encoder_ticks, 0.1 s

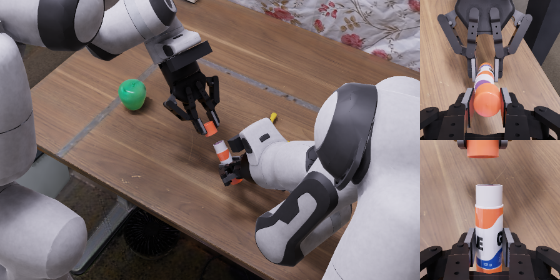R joints 0 34 21 -139 -54 210 -44, 436 117 91, 24 66 -71, 94 -35 -1, 25. L joints 7 14 3 -127 -41 108 100, 459 193 159, -24 -66 -71, -94 34 1, 25. Camera -217 -243 1059, 54 34 -77, 53 -85 0
2047,2430,2286,466,1437,4441,1549,25,2128,2209,2083,606,1584,3281,3186,25

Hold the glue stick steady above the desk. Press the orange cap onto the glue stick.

2047,2430,2286,466,1437,4441,1549,0,2136,2218,2078,613,1582,3282,3190,0
